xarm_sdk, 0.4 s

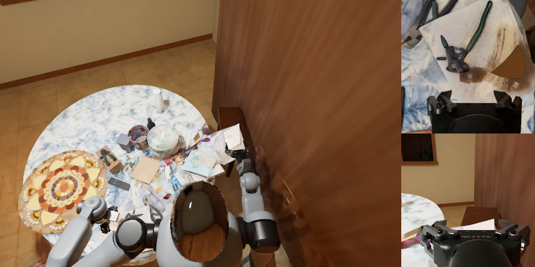R 548 -226 166, 96 12 -24, 12 -99 0, 102. L 119 446 87, 1 4 -100, -97 23 0, 85. Camera -99 4 1314, 52 -2 -85, -3 -100 1
right.set_servo_cartesian([548.2, -226.1, 165.8, 179.4, -76.1, 7.8])
right.set_gripper_position(850)
left.set_servo_cartesian([119.0, 445.6, 87.1, -179.8, 2.2, -103.2])
left.set_gripper_position(708)

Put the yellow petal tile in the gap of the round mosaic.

left.set_servo_cartesian([31.4, 428.9, 56.6, -180.2, 5.7, -139.3])
left.set_gripper_position(698)
